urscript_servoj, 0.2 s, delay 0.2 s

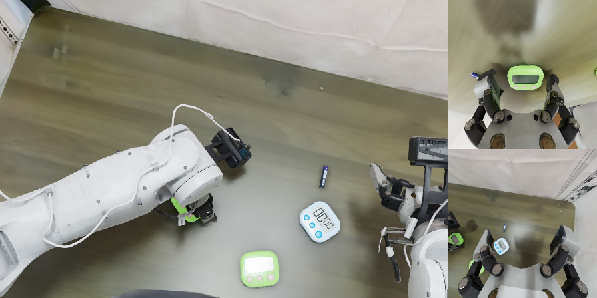R joints -89 -74 90 -126 -73 1 64, 457 -241 207, 80 13 -59, 16 -99 -1, 120. L joints 42 -69 -23 -82 44 10 -82, 374 100 14, 1 0 -100, -66 -75 0, 96. Camera 184 -2 1044, 27 6 -96, 21 -98 0
servoj([-1.5514, -1.2934, 1.5793, -2.2025, -1.2767, 0.0233, 1.1148]) # right
rq_move(0) # right
servoj([0.7371, -1.2072, -0.4090, -1.4246, 0.7622, 0.1819, -1.4285]) # left
rq_move(52) # left

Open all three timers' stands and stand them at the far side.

servoj([0.7026, -1.2061, -0.3507, -1.4080, 0.7146, 0.2019, -1.3971]) # left
rq_move(138) # left
